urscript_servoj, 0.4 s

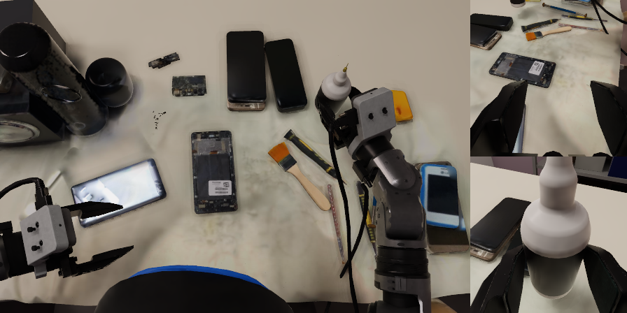R joints -23 -22 -4 2 18 22 26, 379 -147 93, 85 43 -29, 45 -89 0, 44. L joints 27 47 42 -43 -38 28 -70, 150 142 153, 34 -84 -42, -92 -38 2, 50. Camera 105 -10 703, 27 2 -96, 7 -100 0
servoj([-0.4009, -0.3851, -0.0665, 0.0356, 0.3078, 0.3877, 0.4523]) # right
rq_move(119) # right
servoj([0.4793, 0.8247, 0.7334, -0.7580, -0.6636, 0.4841, -1.2157]) # left
rq_move(98) # left

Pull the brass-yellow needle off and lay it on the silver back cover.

servoj([-0.3929, -0.3934, -0.0851, -0.0211, 0.3272, 0.4267, 0.4417]) # right
rq_move(254) # right
servoj([0.4545, 0.8324, 0.7012, -0.7635, -0.6661, 0.4790, -1.2129]) # left
rq_move(101) # left
